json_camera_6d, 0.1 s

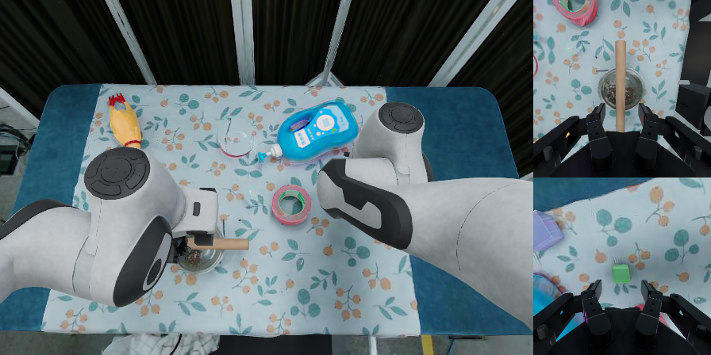R 210 28 806, 0 38 93, -27 89 -36, 60. L -164 116 654, 0 37 93, -2 93 -37, 51. Camera 844, 0 -37 -93
{"right": {"position": [0.210, 0.028, 0.806], "rotation": [0.964, 0.247, -0.102, -0.267, 0.892, -0.365], "gripper": 0.060}, "left": {"position": [-0.164, 0.116, 0.654], "rotation": [1.000, 0.017, -0.002, -0.017, 0.928, -0.373], "gripper": 0.051}}

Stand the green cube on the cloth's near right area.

{"right": {"position": [0.210, 0.028, 0.806], "rotation": [0.964, 0.247, -0.101, -0.267, 0.892, -0.364], "gripper": 0.060}, "left": {"position": [-0.165, 0.116, 0.656], "rotation": [1.000, 0.015, -0.002, -0.014, 0.927, -0.375], "gripper": 0.051}}
